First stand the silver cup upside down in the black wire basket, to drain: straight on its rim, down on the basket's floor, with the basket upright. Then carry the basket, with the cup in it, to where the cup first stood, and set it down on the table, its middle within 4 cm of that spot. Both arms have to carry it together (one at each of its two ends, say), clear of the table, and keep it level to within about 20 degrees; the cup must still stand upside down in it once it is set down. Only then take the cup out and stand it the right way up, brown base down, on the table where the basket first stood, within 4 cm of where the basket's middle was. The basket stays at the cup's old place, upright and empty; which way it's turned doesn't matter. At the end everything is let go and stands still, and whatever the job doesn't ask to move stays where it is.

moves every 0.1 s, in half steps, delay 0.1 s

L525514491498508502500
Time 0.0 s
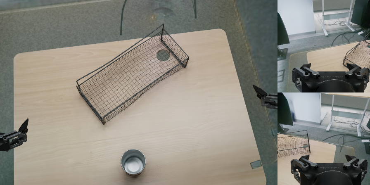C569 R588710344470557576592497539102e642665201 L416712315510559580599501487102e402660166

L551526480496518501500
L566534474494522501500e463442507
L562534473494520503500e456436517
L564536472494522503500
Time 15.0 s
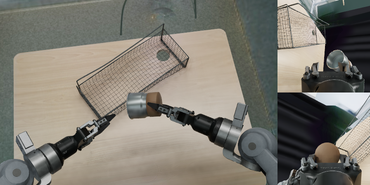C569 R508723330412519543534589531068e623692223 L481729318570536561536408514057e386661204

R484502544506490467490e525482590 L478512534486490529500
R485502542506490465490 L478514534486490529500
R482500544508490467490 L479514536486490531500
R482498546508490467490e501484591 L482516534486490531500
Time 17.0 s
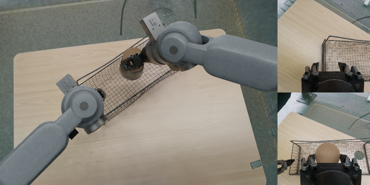C569 R495731367466588532579509560068e604648307 L464750338492592539578481560057e407682243

R498502520503498488490e467454526
R499500522504498486490 Le486480512
R498500520501498488490 Le484478514
R498500514501498492490e474462517 L496498501
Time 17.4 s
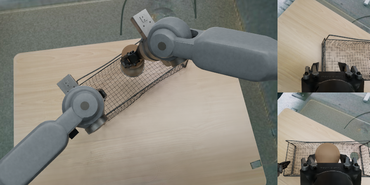C569 R495732370473591533579501562068e598641312 L464750338493592539577481560057e406680244

R501498510e487470510
R503496508
R501498504
R500498504
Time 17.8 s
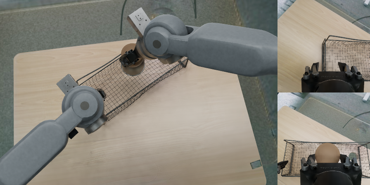C569 R495732371475591533578499562068e595637313 L464751338492592539578481560057e406680245

R500498504
hold
hold
hold
R502522500 L498510504498500504487
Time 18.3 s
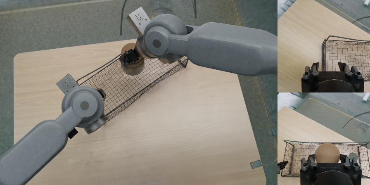C569 R495732371475591533578499562068e595637313 L464750338492592539577481560057e405679245

R502546500 L495520505495500505487
R503570494 L493530507493500509491
R502576496e475506505 L489532509493500511500
R502564496e475492509 L493528507493500509500e510492530
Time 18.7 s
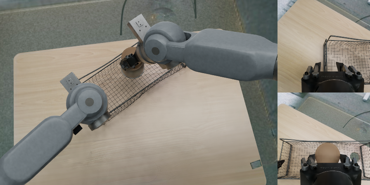C569 R494741371474591533578499562068e593640313 L463754340488593536578486561045e408680248

R508556501 L491526507493500507500e506488531
R504550502 L491522509495500507500
R504550497 L493522505495500507500
R502540496e481502504 L496518503495500505500
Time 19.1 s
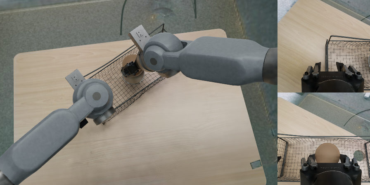C569 R495752371475591533578499562068e589641314 L461759341483593532579493561045e410679253

R502526498e483492506 L498512504
R502520500 L496510501498500504500e500484520
R500518502 L498510502e499480524
R500520498 L493506505498500504500
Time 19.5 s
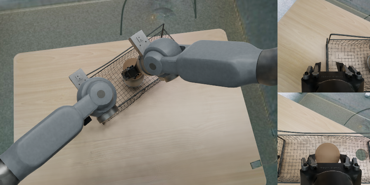C569 R495758371475591533579499562068e586642314 L462762342481594530579496561044e411678256

R502518498 L494508501
R502518498e488496502 L498508502498500504500
R500518498e487494504 L500508500
R500514500 L500506502e500484518
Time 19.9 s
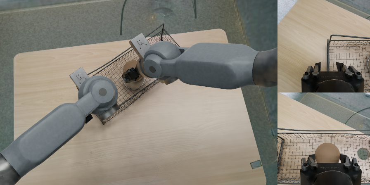C569 R495761371475591533579499562068e584643314 L460763342479594529579499561044e412677258

R500508502500500500523 L500504502498500502460e496484516
R500504498500500500523 L494500503500500502460
R500504496500500500518 L498502500500500500468
R500504496500500500505 L500502498500500500488
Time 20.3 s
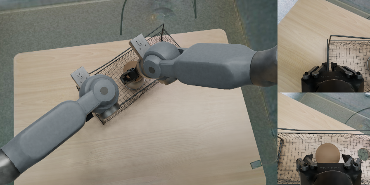C569 R495762372475591533579499562087e583643315 L460763343479594528579499561009e411675260

R500504496 L500502498500500500495
R500504496 L500502498500500500495
R502502496 L500502498500500500495
hold
hold
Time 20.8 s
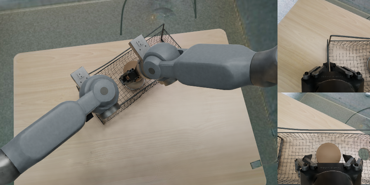C569 R495763371475591533579499562089e583643315 L460763343479593529579499561006e411675260

hold
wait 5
R505476491
R512452481
R533432494498500502460
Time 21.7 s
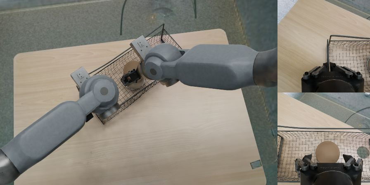C569 R497760370476591534579498562089e586641314 L460763343479593529579499561006e411675260

R550428506498500502460
R559454529498500500471
R552484539496500500490e516466500
R555500547e502472502
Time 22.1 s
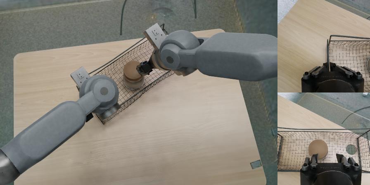C569 R506750372475592531578500562051e595633314 L460763343479593529579499561006e411675260

R562498554500502496500
R560498554
R558498554498502498500
R560500552e494480503
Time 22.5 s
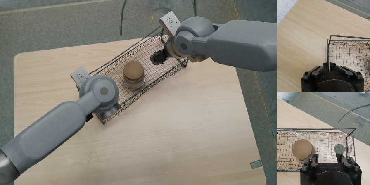C569 R517751381477592530578499562051e596629314 L460763343479593529579499561006e411675260

R560498556498502498500e487478504
R558498554
R540516551500502498489
R525534543498502498489
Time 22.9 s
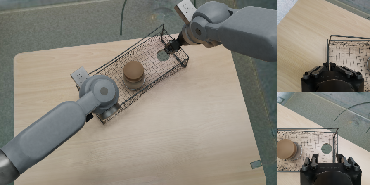C569 R529751391478593529579500562049e595627315 L460763343479593529579499561006e411675260

R514540530498500498492e457522509
R513530528e461516507
R510512519
R501512512
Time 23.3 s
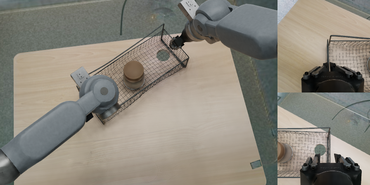C569 R532758396479594528579499562040e588631316 L460763343479593529579499561006e411675260

R491516509
R491518507
R493514507
R495512507
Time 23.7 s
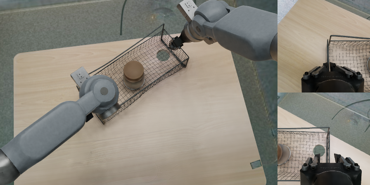C569 R531761397479594528579499562040e586634316 L460763343479593529579499561006e411675260

R493512505e477506503
R493512505e475506503
R495508507
R497502508500500500460
